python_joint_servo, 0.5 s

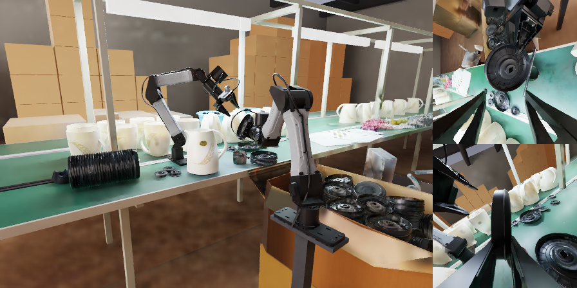R joints 65 114 59 55 0 28, 237 106 188, 43 90 -1, 80 -38 -46, 24. L joints -36 61 70 -55 6 65, 224 213 271, 49 -49 -72, -80 7 -59, 63. Camera -612 -791 418, 57 78 -24, 81 -59 0
right.servo_j([1.133, 1.994, 1.027, 0.952, 0.006, 0.481])
right.gripper.move(0.024)
left.servo_j([-0.636, 1.067, 1.225, -0.968, 0.107, 1.139])
left.gripper.move(0.063)

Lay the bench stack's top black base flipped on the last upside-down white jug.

right.servo_j([1.138, 1.987, 1.025, 0.943, 0.023, -0.692])
right.gripper.move(0.010)
left.servo_j([-0.675, 0.999, 1.112, -0.877, 0.173, 1.408])
left.gripper.move(0.066)
